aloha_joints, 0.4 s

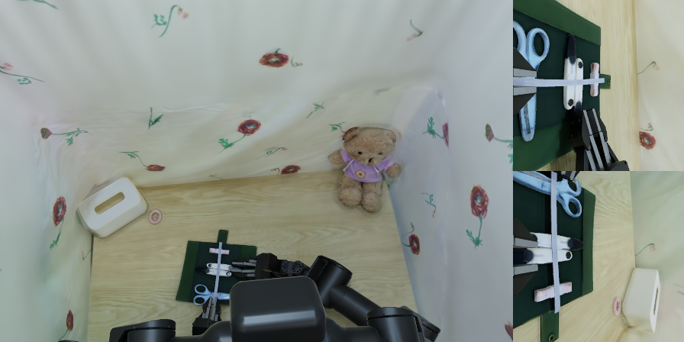R joints -2 -29 50 -98 -6 4 29, 264 78 27, 17 90 -40, 98 -18 0, 17. L joints -1 57 -94 -111 25 -30 70, 161 154 32, 87 -14 -47, -15 -99 1, 10. Camera 9 30 1366, 40 -2 -92, -5 -100 0
[-0.018, 1.001, -1.632, -1.943, 0.432, -0.516, 1.222, 0.09, -0.033, -0.510, 0.869, -1.714, -0.099, 0.073, 0.501, 0.16]

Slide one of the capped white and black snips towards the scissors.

[-0.018, 1.001, -1.632, -1.944, 0.431, -0.516, 1.223, 0.00, -0.005, -0.530, 0.894, -1.742, -0.077, 0.060, 0.498, 0.00]
